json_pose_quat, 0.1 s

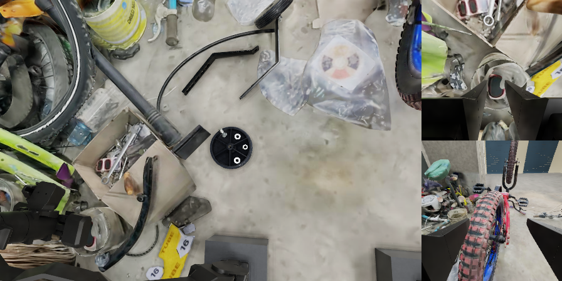R 360 -187 548, 98 2 -21, 1 -100 -2, 86. L 98 559 166, -1 -5 -100, -11 -99 5, 26. Camera 179 96 743, 18 24 -95, 4 -97 -23
{"right": {"position": [0.360, -0.187, 0.548], "rotation": [0.011, -0.777, 0.000, -0.630], "gripper": 0.086}, "left": {"position": [0.098, 0.559, 0.166], "rotation": [0.024, 0.998, -0.056, -0.004], "gripper": 0.026}}

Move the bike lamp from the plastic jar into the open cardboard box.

{"right": {"rotation": [0.011, -0.776, 0.000, -0.630]}, "left": {"position": [0.059, 0.552, 0.162], "rotation": [0.033, 0.999, -0.034, -0.003]}}
